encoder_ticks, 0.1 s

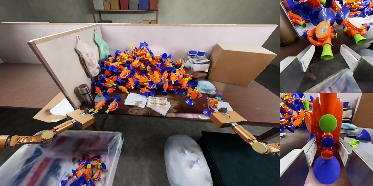R joints 23 22 -39 -96 129 -67 -30, 844 -522 81, 98 12 -14, 12 -99 0, 30. L joints -3 26 0 -99 42 33 -120, 856 343 23, 83 -42 -37, -46 -89 0, 45. Base. Camera 401 -1 601, 76 0 -65, 0 -100 0
2304,2303,1607,955,3511,1284,1712,30,2009,2340,2047,920,2527,2423,685,45,0,0,2048

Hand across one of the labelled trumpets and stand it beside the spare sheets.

2295,2309,1607,965,3506,1279,1719,0,2008,2350,2045,943,2542,2407,669,32,0,0,2048
